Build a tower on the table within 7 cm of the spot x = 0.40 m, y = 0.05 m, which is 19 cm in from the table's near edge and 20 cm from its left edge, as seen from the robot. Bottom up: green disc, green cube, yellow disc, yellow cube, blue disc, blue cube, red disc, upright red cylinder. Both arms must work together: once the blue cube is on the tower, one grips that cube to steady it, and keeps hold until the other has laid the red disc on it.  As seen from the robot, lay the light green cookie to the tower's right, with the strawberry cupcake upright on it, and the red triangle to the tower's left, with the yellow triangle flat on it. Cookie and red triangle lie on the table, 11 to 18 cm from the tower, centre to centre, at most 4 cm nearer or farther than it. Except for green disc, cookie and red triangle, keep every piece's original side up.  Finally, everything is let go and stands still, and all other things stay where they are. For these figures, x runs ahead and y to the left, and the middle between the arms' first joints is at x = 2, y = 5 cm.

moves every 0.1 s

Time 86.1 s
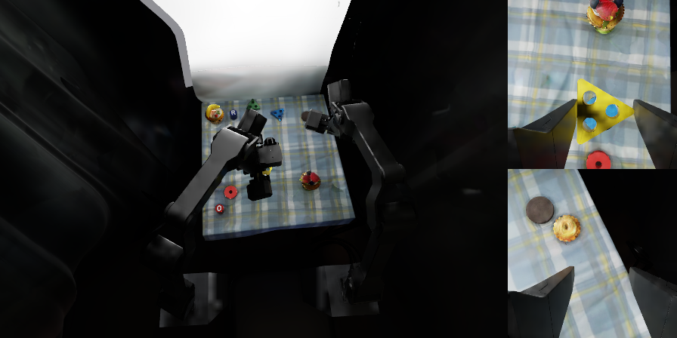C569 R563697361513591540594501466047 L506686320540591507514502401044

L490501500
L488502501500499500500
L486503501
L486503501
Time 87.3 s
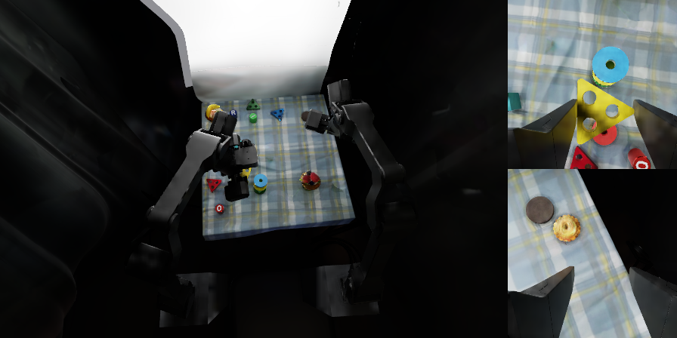C569 R563697361513591540594501466047 L491689320539592508516502401044

L487505501
L487505501
L486505501
L490504500
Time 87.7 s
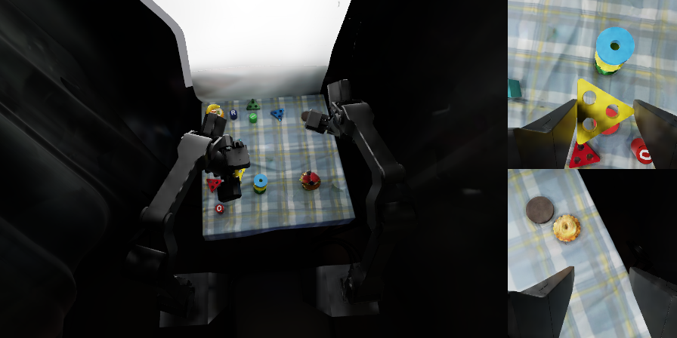C569 R563697361513591540594501466047 L485691320540591508517502401044

L490504501
L489505501
L487507501500499500500
L487506502
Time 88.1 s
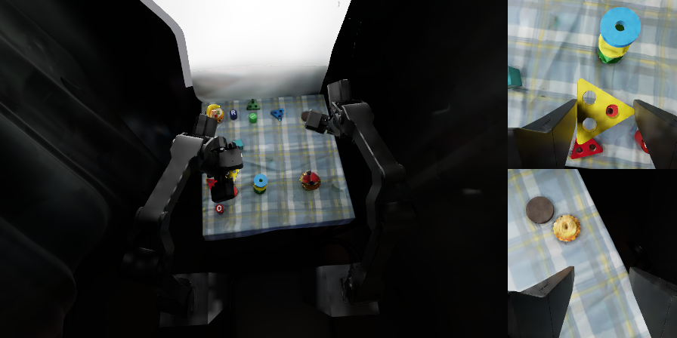C569 R563697361513591540594501466047 L481694320540591509518502402044

L487506501
L487507501
L487507501
L491505501
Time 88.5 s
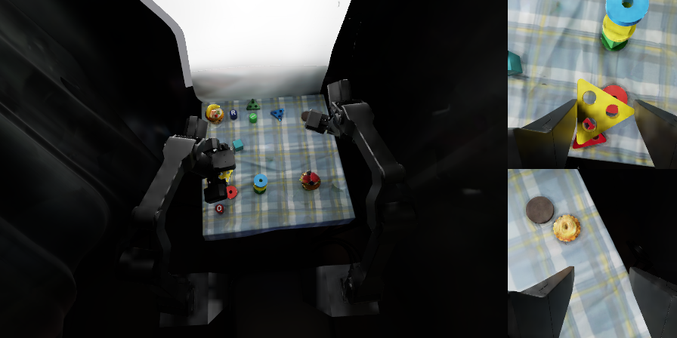C569 R563697361513591540594501466047 L476696321540591509518502402044

L491506501
L490508501
L490509501
L490507501
